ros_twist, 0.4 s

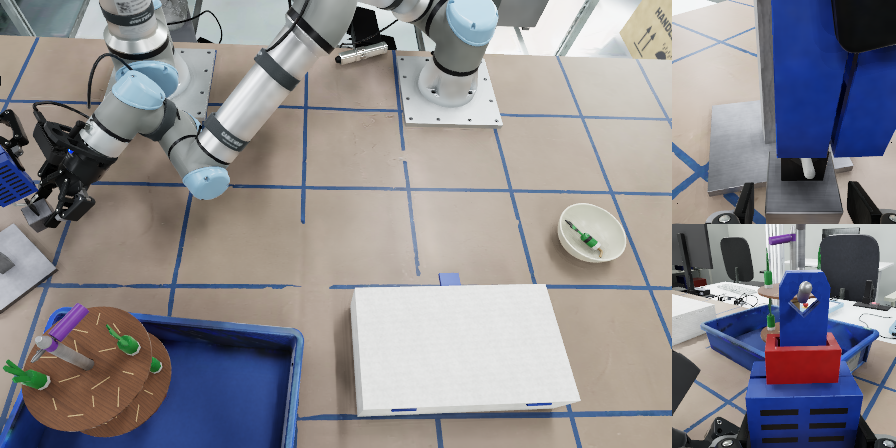R 434 -502 196, 77 57 -28, 59 -80 -1, 63. L 429 -492 73, 50 -68 -54, -80 -60 0, 64. Camera 878 10 813, -50 6 -86, 2 100 6

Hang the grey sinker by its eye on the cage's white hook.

right_twist: {linear: {x: 0.000, y: 0.000, z: 0.000}, angular: {x: 0.00, y: 0.00, z: 0.00}}
right_gripper: {position: 0.029}
left_twist: {linear: {x: -0.029, y: 0.041, z: 0.030}, angular: {x: 0.00, y: 0.00, z: 0.00}}
left_gripper: {position: 0.064}
